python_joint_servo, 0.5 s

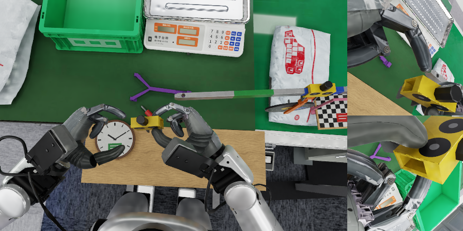R joints -10 -1 39 -118 17 13 18, 304 22 360, -5 97 -22, 100 5 0, 19, tips 64 141 101, 66 141 131, 26 100 80, 22 99 84, 8 124 87. L joints -9 31 -41 -137 10 15 26, 278 85 384, 10 -98 -15, -99 -10 -1, 50, tips 44 -124 125, 24 -150 150, -11 -109 87, -17 -112 85, -26 -133 88. Camera 209 -22 908, 20 2 -98, 9 -100 0
right.servo_j([-0.169, -0.015, 0.672, -2.064, 0.295, 0.230, 0.322])
right.gripper.move(0.019)
right.move_thumb(0.064, 0.141, 0.101)
right.move_index(0.066, 0.141, 0.131)
right.move_middle(0.026, 0.100, 0.080)
right.move_ring(0.022, 0.099, 0.084)
right.move_little(0.008, 0.124, 0.087)
left.servo_j([-0.158, 0.537, -0.716, -2.399, 0.172, 0.267, 0.450])
left.gripper.move(0.050)
left.move_thumb(0.044, -0.124, 0.125)
left.move_index(0.024, -0.150, 0.150)
left.move_middle(-0.011, -0.109, 0.087)
left.move_ring(-0.017, -0.112, 0.085)
left.move_little(-0.026, -0.133, 0.088)

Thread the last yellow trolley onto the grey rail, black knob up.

right.servo_j([-0.171, -0.017, 0.675, -2.064, 0.294, 0.227, 0.323])
right.gripper.move(0.000)
right.move_thumb(0.065, 0.141, 0.101)
left.servo_j([-0.167, 0.535, -0.745, -2.405, 0.163, 0.302, 0.455])
left.gripper.move(0.048)
